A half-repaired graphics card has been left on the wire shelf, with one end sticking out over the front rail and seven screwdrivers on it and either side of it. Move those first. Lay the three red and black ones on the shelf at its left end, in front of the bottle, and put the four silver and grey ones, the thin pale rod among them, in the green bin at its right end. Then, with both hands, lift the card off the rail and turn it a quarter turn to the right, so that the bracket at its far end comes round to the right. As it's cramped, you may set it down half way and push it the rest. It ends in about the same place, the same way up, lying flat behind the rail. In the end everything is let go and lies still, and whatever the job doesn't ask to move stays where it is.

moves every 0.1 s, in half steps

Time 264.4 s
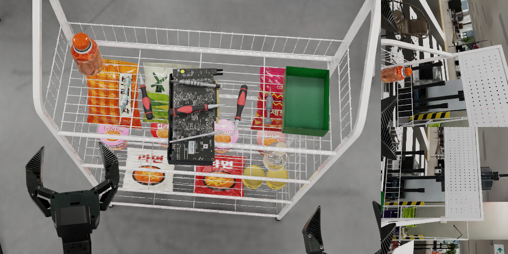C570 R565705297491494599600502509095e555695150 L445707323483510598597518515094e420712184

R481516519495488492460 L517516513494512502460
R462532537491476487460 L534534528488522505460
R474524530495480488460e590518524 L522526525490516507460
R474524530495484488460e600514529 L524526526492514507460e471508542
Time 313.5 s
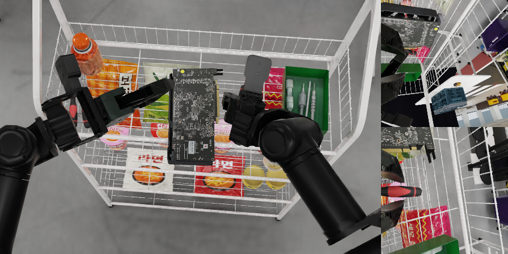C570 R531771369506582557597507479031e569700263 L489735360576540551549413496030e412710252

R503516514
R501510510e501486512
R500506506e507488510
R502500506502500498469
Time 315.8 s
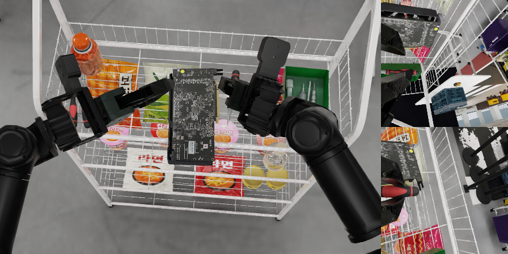C570 R522748368484579560593532483017e578699261 L489735360575540552549413496030e412710251

R461482491506496534490 L529516458502496500500
R465492488506496532490 L540524443502496500500
R467496490504496532490 L538522445
R473498492504496532490 L535518453502496500500
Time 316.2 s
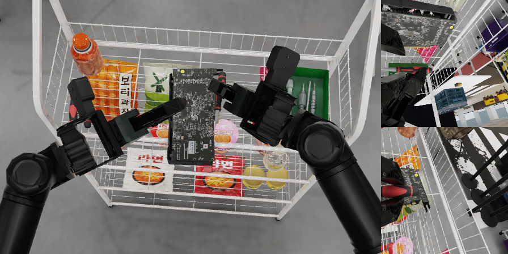C570 R514747366464570562583554488017e581703255 L496738350574540555550413496030e415715242

R478498494504498532490 L531518462
R479500493504498532490 L535520478500496498500
R479500493504496532490 L534520498
R486502495504496532490 L532516506502498498500
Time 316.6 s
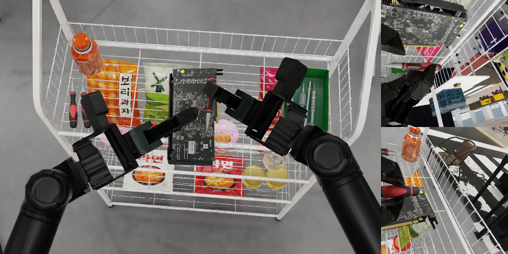C570 R509746365446557562568573493017e583706250 L502742347572539557549413497030e418718237

R488500497504498532490 L525516514502496500500
R492502497504498532490 L523514514
R492502497504498530490 L523510512
R500504498501498518490 L513506509
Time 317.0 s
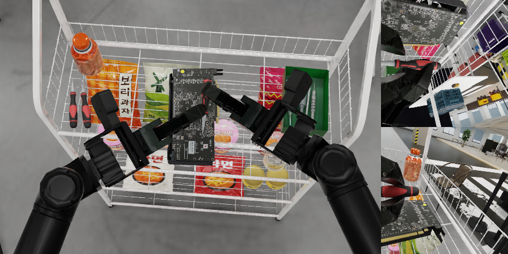C570 R506746363434542562551586497017e583708248 L505744350571539558550413497030e422719239

R500504500 L511506507
R502498504 L513508507e495496510
R500496504 L512506505e491494511
R500496502 L510508503
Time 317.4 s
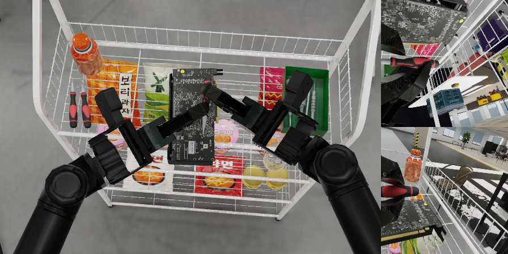C570 R506746364433541562550587497017e583708248 L507745352571539559550413497030e421718241

L513508507
L508506505
L508504503
L508506503
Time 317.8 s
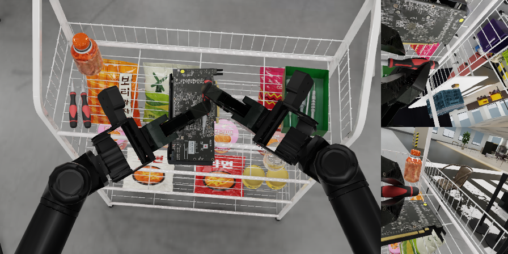C570 R506746364433541562550587497017e583708248 L508745353571539559550413497030e422718242

L506504502502500500470
L504502500502500500470e492498501
L502504498500500500478e492496501
L504502496498500500487
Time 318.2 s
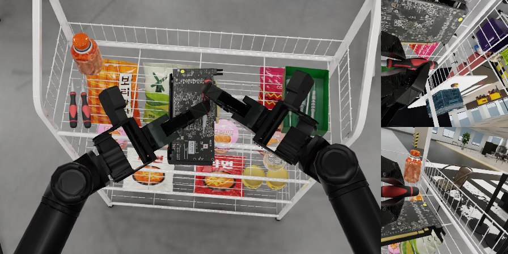C570 R506746364433540562550587497017e583708248 L508746353571538559550413496014e422718242

L504502496498500500487
L504502496500500498487
L504502496
L504502498
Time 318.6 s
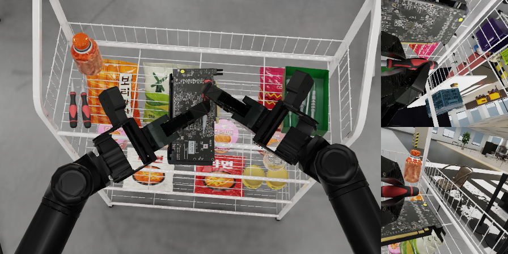C570 R506746364433541562550587497017e583708248 L508746353571538559549413496014e422718242

L504502498
L504502498
L504502498
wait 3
R500498500500500500518
R500498500500500500518
R511492489500500500516
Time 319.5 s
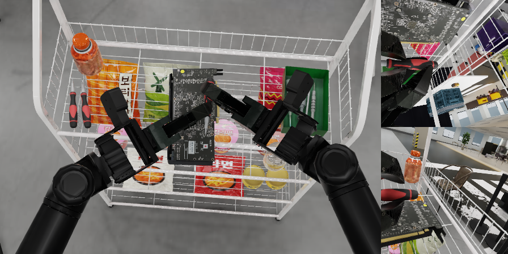C570 R506745363433540562549587497030e584708247 L510746352572538559549413496014e422718242

R525488478500500500507 L496498502
R538482467 L468504508501498518490
R546476463 L443508512500496534490
R540482467 L433498515504496536490
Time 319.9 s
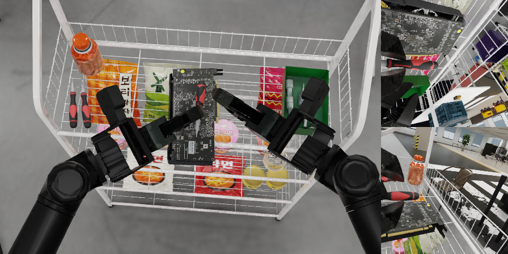C570 R513741357432540562549587497034e590708241 L503749352564549559562421498014e419717243

R530490474 L437492514506498534490
R517496485 L435496515504498536490
R512500497 L435494515504496536490
R506502500 L437496512504496536490
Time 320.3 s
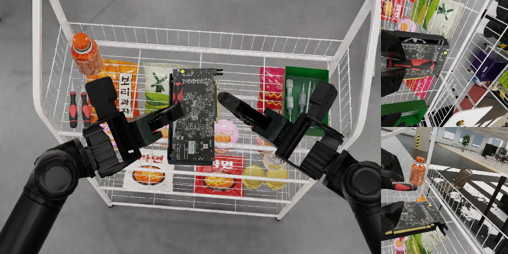C570 R515739354432539562549587498034e593708238 L490750354548563560580440498014e414713246

R508502499 L439498510502498536490
R508502499 L439496512502498536490
R508504499 L439496514504498536490
R506504500 L439498512504498536490
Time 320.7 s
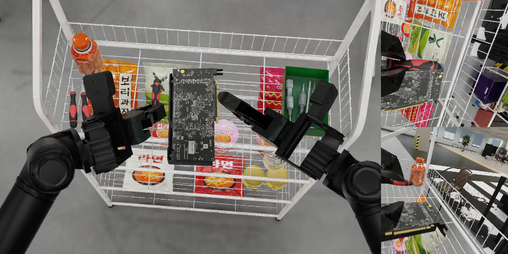C570 R515738354432539562549587498034e593708238 L478752355529574561593464499014e411710250

R508504501 L439498512504498536490
R508502501 L439496512504498536490
R508502501 L437498512502498536490
R508502501 L437498512502498536490
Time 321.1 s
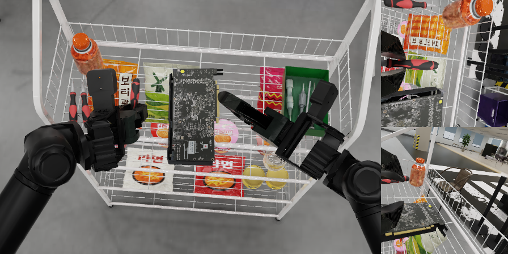C570 R515738354432540562549587498034e593708238 L465753356509578562599489500014e409707253

R506502502 L435498513502496536490
R508502501 L437500512502496536490
R508500501 L437500512505498538490
R508500501 L437502510503498538490
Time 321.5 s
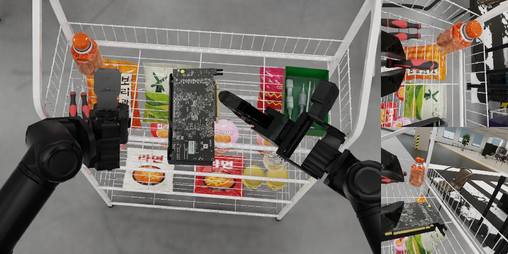C570 R516737354433540562549587497034e593708238 L453754357486577563599517501014e409705257

L437504510502498536490
R504500500 L449516516502498526490
L459530517501498518490
R504500500 L475540520501498510490
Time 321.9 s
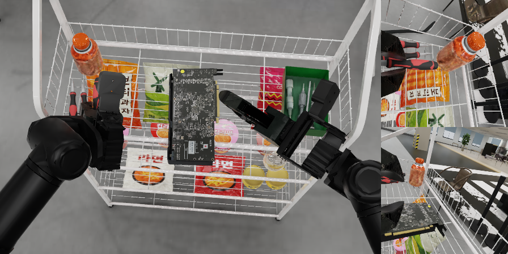C570 R516737354433540562549587497034e593708238 L443760359473573563594533502014e410704258

R502498500 L491544519e518510501
L499544518e520512499
R502498500 L499548516
L495538514
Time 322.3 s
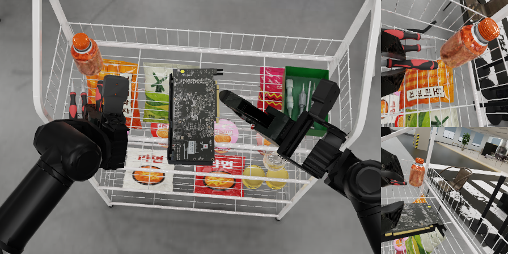C570 R516736354433540562549587497034e593708238 L443770362472573563594534502014e413706259

R502496500 L497524510
L497508510
R502496500 L496504506
L496502502502500498514
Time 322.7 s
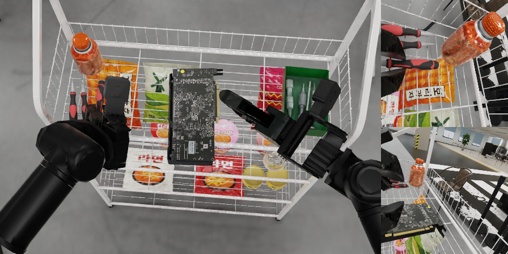C570 R516736354433540562549587497034e593708238 L443772363472572563594534503014e414706259

R500498500 L496500502502500500506
R500498500 L499490492
R500496500 L507480481
R502496502 L503460492
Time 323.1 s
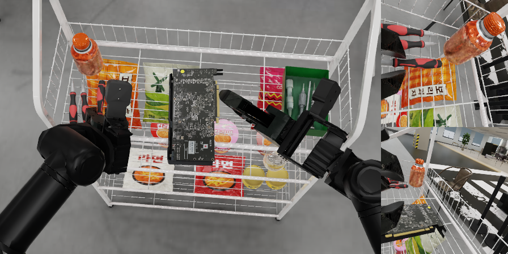C570 R516735354433540562549587497034e593708238 L445771361472572563594534502019e413707258

R502496502 L496450502
L493450509
L495468510
L495474508
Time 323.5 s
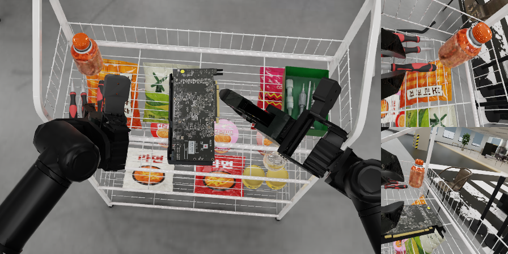C570 R516735354433540562549587497034e593708238 L445764360472572563594534502019e412706258

L494472506
R500498500 L495470508
L493472509
L494476506
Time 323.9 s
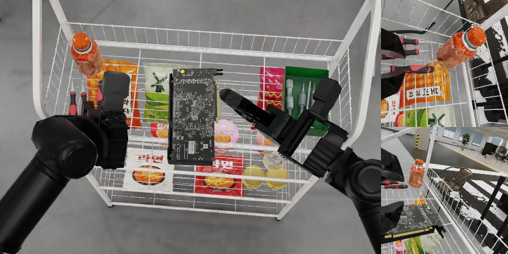C570 R516735354433540562549587497034e593708238 L445761360472572563594534502019e412705259

L494476506
L494476506
L494478506
L492484507e506504500
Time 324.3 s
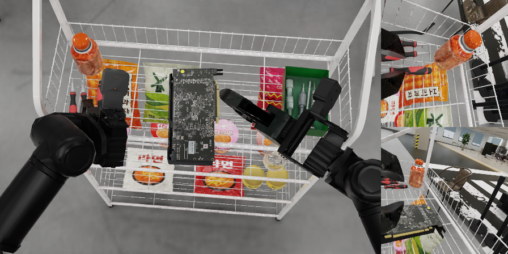C570 R516735354433540562549587497034e593708238 L444758361472572563594534502019e412705259

L494490506e506504500
L498494504
L498494504
L498494504
L496494504
L496494504
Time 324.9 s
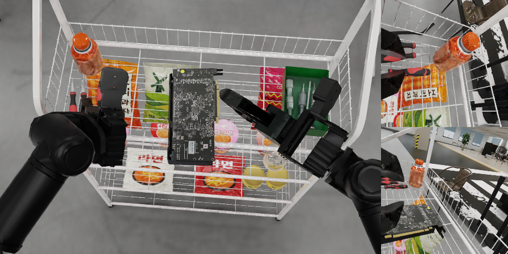C570 R516735354433540562549587497034e593708238 L444757361472572564594534503019e412705259

L498496502
hold
hold
hold
R503506482498500502526 L521496483505494486540
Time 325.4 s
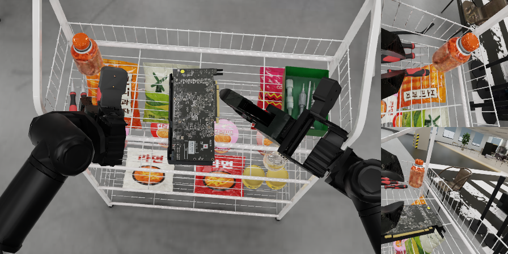C570 R516735354433540562549587497037e594708237 L445756361473572564595532504023e412706258

R504514464498500506526 L546492463512488471540
R504524448497498508520 L559498448512490467532
R502526442497498508508 L560498446510492469515
R503518458 L542498463507494479506
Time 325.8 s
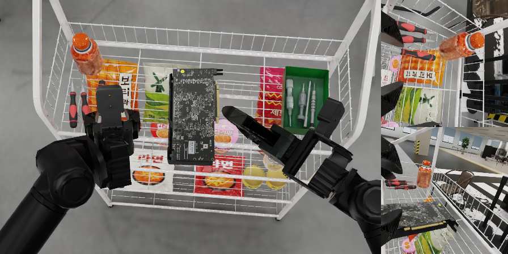C570 R517739344430538561545589496059e597709229 L455755353483571569599511513057e412712247

R501518460498498504500 L542498463509494479500
R505516456500498506500 L549494459512490473500e522532434
R503518462 L543500461507494479500e522528446
R502516464498498506500 L543500461506494478500
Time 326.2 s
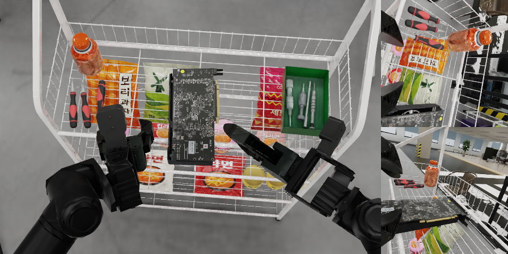C570 R518741337428535560541591496059e599710222 L463753346490568573598494519058e415717236

R501514462499498508500 L549492461512490473500
R504518468 L543500461507494479500
R502516472498498504500 L545502459505496480500
R502518472499498508500 L551494456510492473500
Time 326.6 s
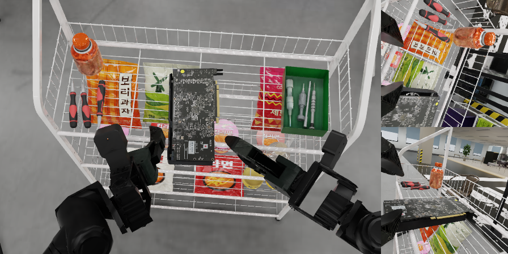C570 R518744330426532559537593496059e600709218 L471751339496563578594476524058e418720226

R502520476498498506500 L547502459506494478500
R503524482498498504500 L547502459507494479500
R503528482498498506500 L553494456510492473500
R501526484 L549502457504496478500
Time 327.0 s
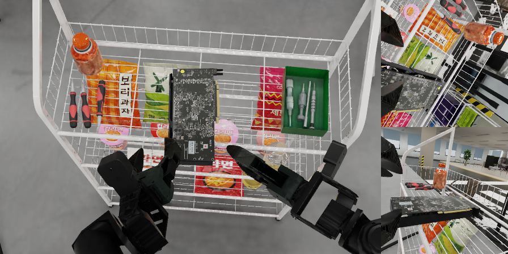C570 R519748327424529558533594496059e600710215 L480750332502557582587459527058e423722214

R499528488496498504500 L543502459507494479500
R499528492496498506500 L553492456512490473500
R500526494 L547504457505496480500e508498471
R498522498498498506500 L543510461504494478500e502496478
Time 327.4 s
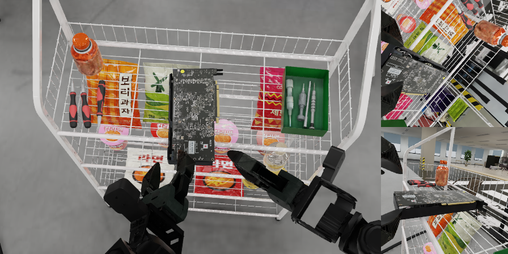C570 R519752326422527557529595494059e600710216 L488748325506550586577443528058e427722205

R496524498499496508500 L548502463512490471500
R500532500497498508500 L551526458510492467500
R500530502497498508500 L538544469510490467500
R498528500497498508500 L521552483510488469500e521500489
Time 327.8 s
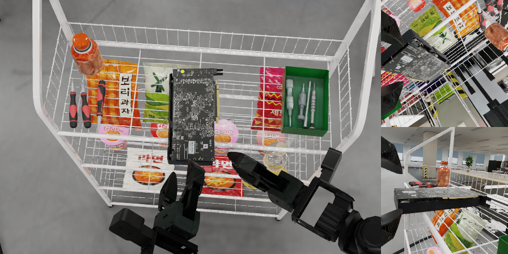C570 R519757326420523555523597494059e598711219 L496751320509539592558423527058e434721198

R498524500497498508500 L515554489510490467500e513504507
R498524498497498508500 L508544499512492469500
R500522500496498506500 L506540500512490471500
R498516498 L504526498505494484500
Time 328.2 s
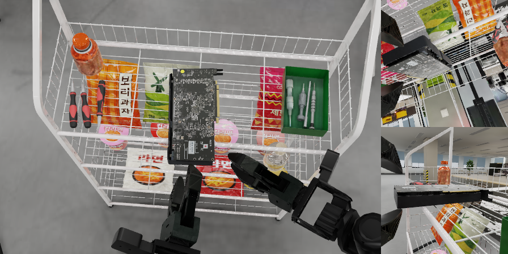C570 R519760327418520554518598492059e596712222 L497758320511528595539410522058e438722199

R498512500498498504500 L500526498505492484500e502506522
R496512498499496508500 L500520502510490475500e504508530
R498514498498498506500 L510520497507496483500
R500514498498498504500 L508514499507496483500
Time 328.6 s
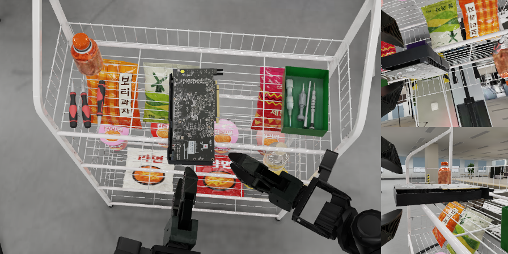C570 R519762327417516553514599492059e595712225 L497762321509521597524405518058e440723202

R498512498498498504500 L506514502508494477500
R498510500498498504500 L500516500507492479500e509504519
R496512496496498506500 L500518498508490477500e509504521
R498512498497498508500 L510512501514492473500
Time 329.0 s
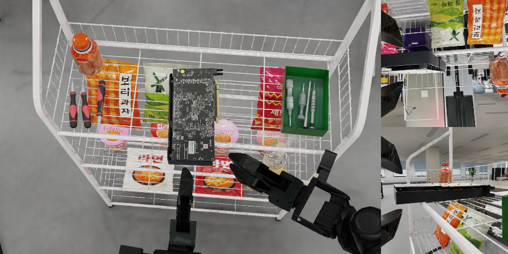C570 R519763327416513552510599491059e593712228 L497764321505512599505401512058e443723204

R498510498 L508510499507496481500
R498508498 L500508500
R498504496 L500504498e493502511
R498504496 L502502496e493502511
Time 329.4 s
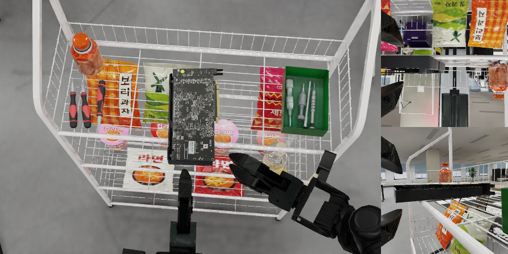C570 R519764328415512552509599490059e593712229 L496766321504510599500401510058e444723205

R498502496 L506498500
R496502496 L506498500
R498502496
R498502496
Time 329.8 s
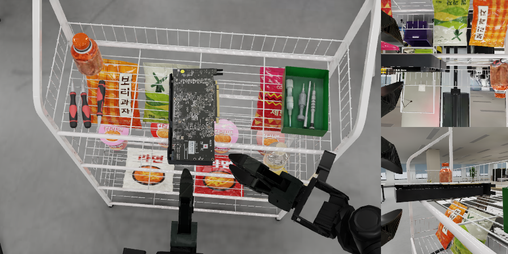C570 R519764327415512551509599490059e593712229 L497765321505510599500400510058e444723205

hold
hold
hold
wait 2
R479504513 L502504524
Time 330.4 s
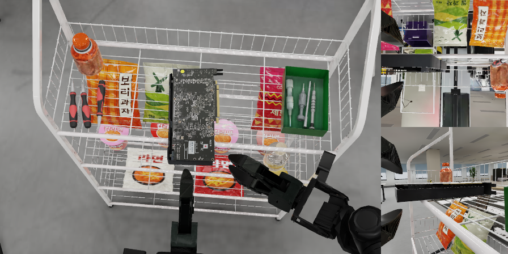C570 R518765327415513551509599490059e592712230 L497765322505510599500401510058e444724206

R460506525 L501506548
R448504532 L502502562
R458508531 L500502558e504506560
R471504522 L501502540e496504552
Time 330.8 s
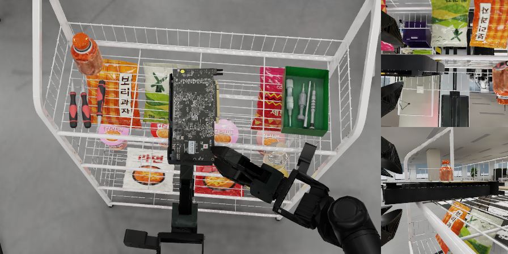C570 R508766333415512551509599490059e585713235 L497767332504511599499401511058e445725214

R485502515500500500495 L504496526504500502496
R489504513500500500495 L505500518
R493500509500500500460 L503500512500500498460
R498500504500500500460 L500498506500500498460e493500515
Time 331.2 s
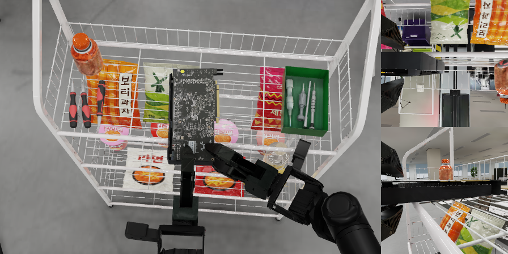C570 R506766334415513551509599490042e583713237 L498767335504509599499400510041e445725219

R502500502500502500460 L500498502500500500460e493500511
R502500500500502500465 L502502500498500500467
R502500500500500500465 L502502498498500500467
R502500500500500500465 L502502498498500500467
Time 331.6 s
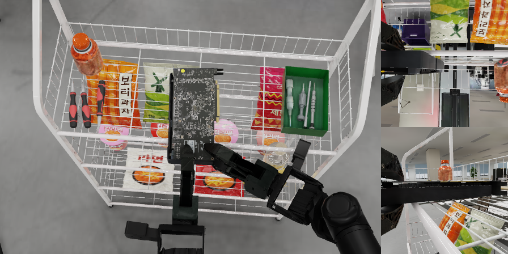C570 R506766335415512551508599490035e583713237 L498766335504510599500400510034e445725220

R502490500506500500490 L502490500506500500490
R502478500512500499490 L502478500512500499490
R500460502514500501490 L500462500512500499490
R498448504512500501490 L498450502512500501490e481500513
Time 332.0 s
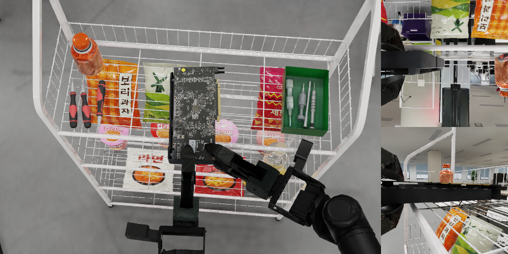C570 R506763334415510552510599496035e585714235 L498763335504505600499400505033e445725219

R498462504508500501490 L498462504510500501490e483500515
R500480506 L500480506506500500490
R498488506 L500490504
R498488506 L498490502
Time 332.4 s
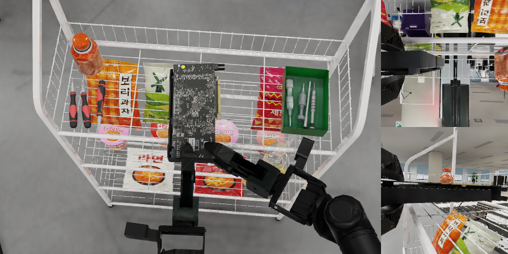C570 R506760334415509552510599498035e586714233 L498760335504503600499400503032e443725221

R498488506 L498490502
R498488506 L498490504
R498490504 L498490502
R500492504 L500492502
R500494504 L500496502
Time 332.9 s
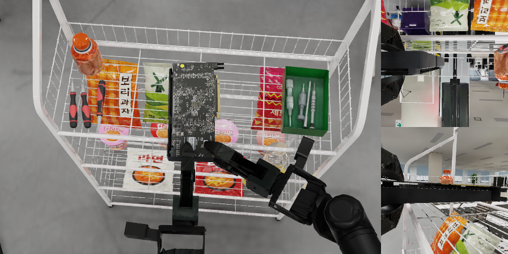C570 R506759334415509552509600499035e586714233 L498759335504502600499400502032e443725221

hold
hold
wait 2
R498500496500508500490 L498500498500508502490
R495500492500514500490 L496500496500514502490
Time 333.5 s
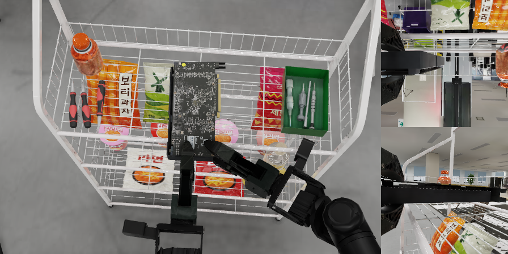C570 R506759334417508555509600499035e585715230 L497759336507501600500400501032e439724221

R489502485498524500490 L489502493498524500490
R485502481498530500490 L487504491498532500490
R481500479500532502490 L483502491500534500490
R483498483500532500490 L485500493498532500490
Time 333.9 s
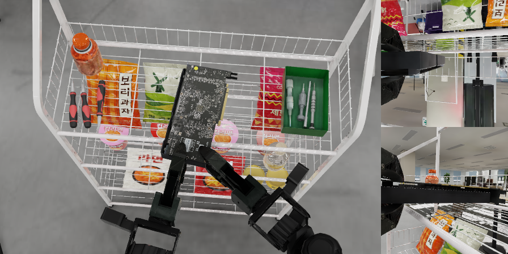C570 R503760331431509572508600496035e580720214 L495759334529502596500400502031e422721223

R483496485498532500490 L486498497498532500490
R483496487500532500490 L488498499500534500490
R481498489500532500490 L488498501500534502490
R481498489500532502490 L488500503500532502490
